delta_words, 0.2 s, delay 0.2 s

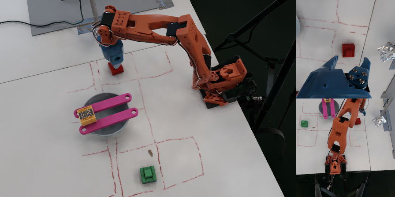R -86 600 415, -1 100 5, -39 -5 92, 50. Camera 659, 0 89 46, 100 0 0

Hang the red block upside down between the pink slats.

R right 1 down 6 away 3 tipright 1 open 1
